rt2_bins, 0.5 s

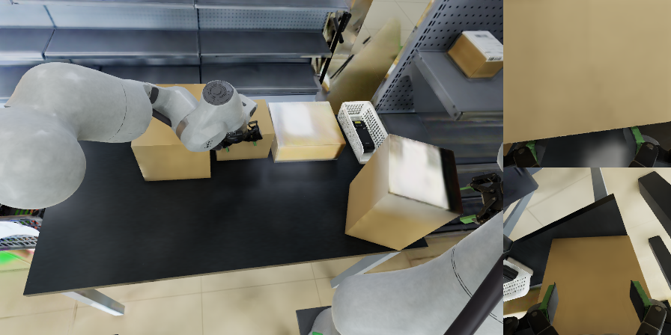R 271 -719 182, 18 42 -89, -92 40 0, 88. L 585 -127 99, 27 -25 -93, 1 -97 26, 88. Camera -2 -11 862, 54 -15 -83, -13 -99 10

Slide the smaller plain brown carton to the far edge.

0 128 128 128 128 128 128 0 130 128 128 128 128 128 0
